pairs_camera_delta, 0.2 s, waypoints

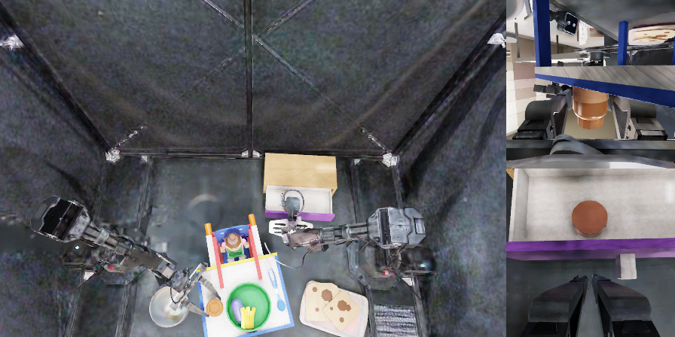R 134 209 1239, 4 -6 100, 100 8 -4, 2. L -124 417 1000, 79 61 -5, 58 -73 36, 51. Camera 1260, 0 -43 -90

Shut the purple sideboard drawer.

R: position x=+1 y=-17 z=+10 rotation rx=+0.4 ry=+0.1 rz=-0.8 grip=+1 | L: position x=+0 y=+0 z=-1 rotation rx=-0.4 ry=+0.0 rz=+0.0 grip=+15
